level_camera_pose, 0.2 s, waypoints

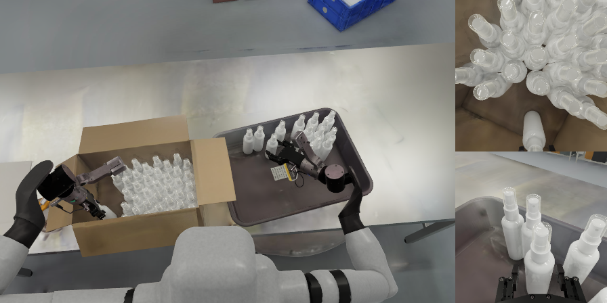R 158 1122 559, -68 38 63, 68 0 73, 52. L -426 1057 319, 7 100 5, 60 -1 -80, 35. Camera 1206, -1 90 44, 100 1 0
R539781390432538563568500573052 L393764330507600505560499420035

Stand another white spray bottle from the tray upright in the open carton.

R538781392432538563568500573049 L394753331510599507562499421035
